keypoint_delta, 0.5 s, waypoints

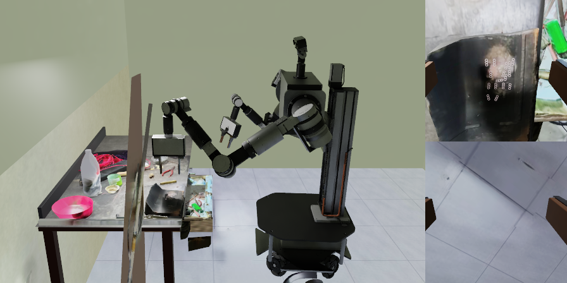R 82 950 2567, -28 96 1, -58 -18 79, 74. L -190 758 1692, 0 100 0, 100 0 -5, 74. Base. Camera 873, 0 34 94, 100 0 0

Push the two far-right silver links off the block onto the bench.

R500500500500500500500500500 L500503499491500500507500499 B502500498
